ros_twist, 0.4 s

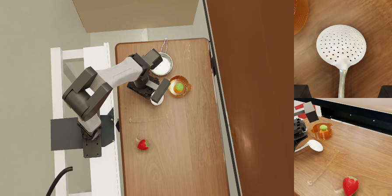R 187 168 14, 13 -15 -98, -61 -79 4, 29. Camera 200 -189 1298, 2 23 -97, 100 -8 0

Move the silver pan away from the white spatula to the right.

twist: {linear: {x: 0.055, y: 0.024, z: 0.140}, angular: {x: -0.03, y: 0.07, z: 0.90}}
gripper: {position: 0.030}
